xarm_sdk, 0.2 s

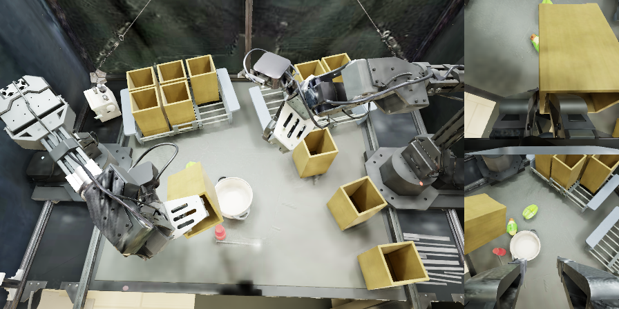R -54 -45 354, 25 46 -85, 87 -49 -1, 34. L -218 138 241, 34 -7 -94, 40 -89 21, 6. Camera -380 9 831, 49 4 -87, 4 -100 -3
right.set_servo_cartesian([-54.3, -45.0, 354.3, -179.5, -31.8, 60.4])
right.set_gripper_position(536)
left.set_servo_cartesian([-218.0, 138.2, 240.7, 167.1, -16.2, 27.9])
left.set_gripper_position(94)

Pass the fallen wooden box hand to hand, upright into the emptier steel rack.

right.set_servo_cartesian([-54.4, -45.1, 354.1, -179.6, -31.8, 60.4])
right.set_gripper_position(538)
left.set_servo_cartesian([-184.8, 110.8, 282.7, 167.3, 0.6, 35.6])
left.set_gripper_position(0)
